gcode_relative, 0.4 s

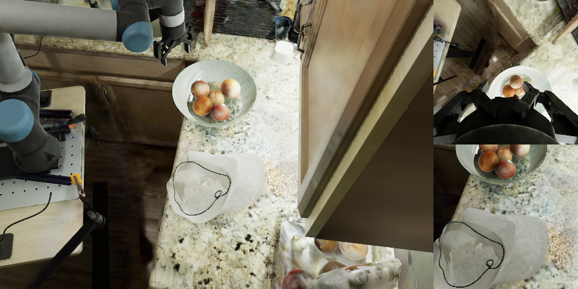R 517 153 212, 0 0 -100, 87 50 0, 85. Camera 490 -757 1121, 9 52 -85, 98 -18 0

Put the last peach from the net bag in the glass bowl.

M2
